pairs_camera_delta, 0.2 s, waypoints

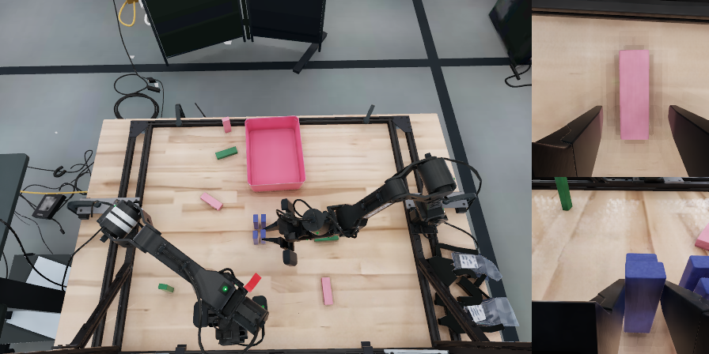R 1 168 987, -91 19 38, -1 -91 41, 23. L -86 382 915, 3 63 78, -100 8 -2, 44. Camera 1036, -1 -42 -91

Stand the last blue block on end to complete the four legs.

R: position x=+1 y=+3 z=+8 rotation rx=-0.1 ry=+0.6 rz=+0.2 grip=-11 | L: position x=+1 y=+14 z=+17 rotation rx=+0.0 ry=-0.3 rz=+0.2 grip=+1
